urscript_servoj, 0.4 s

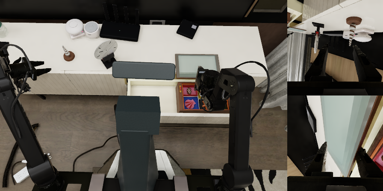R joints 8 120 -36 -79 -4 91, 470 -273 172, 84 1 -53, -53 -1 -84, 55. L joints 35 113 -78 12 -68 -123, 432 434 262, 52 -61 -59, 69 71 -13, 49. Camera -5 -12 1069, 36 0 -93, 3 -100 1
servoj([0.1474, 2.0942, -0.6330, -1.3731, -0.0710, 1.5955]) # right
rq_move(117) # right
servoj([0.6085, 1.9670, -1.3660, 0.2048, -1.1860, -2.1453]) # left
rq_move(131) # left

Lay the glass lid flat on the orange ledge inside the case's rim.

servoj([0.1473, 1.9515, -0.6544, -1.2228, -0.0724, 1.5917]) # right
rq_move(130) # right
rq_move(129) # left
